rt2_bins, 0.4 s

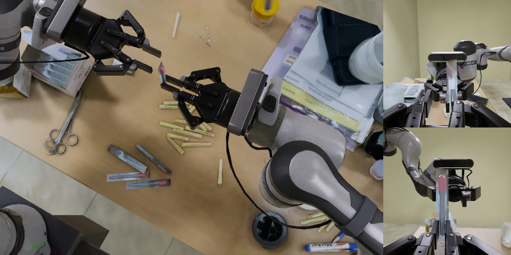R 440 121 285, -10 100 1, 100 10 -2, 12. L 455 169 320, 6 -100 0, -100 -6 0, 31. Camera 240 -39 1095, 18 10 -98, 48 -87 0

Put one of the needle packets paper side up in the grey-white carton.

0 128 128 128 127 128 127 255 128 128 128 128 128 128 163
